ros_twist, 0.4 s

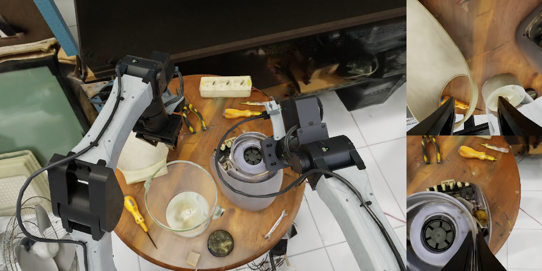R 317 -145 196, 45 15 -88, 28 -96 -2, 6. L 353 113 140, -15 -9 -98, -29 -95 13, 48. Camera 19 -4 875, 44 3 -90, 1 -100 -2

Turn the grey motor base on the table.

right_twist: {linear: {x: 0.028, y: 0.010, z: 0.041}, angular: {x: 0.03, y: -0.17, z: 0.22}}
right_gripper: {position: 0.000}
left_twist: {linear: {x: 0.012, y: -0.108, z: 0.035}, angular: {x: -0.34, y: -0.11, z: -0.12}}
left_gripper: {position: 0.049}
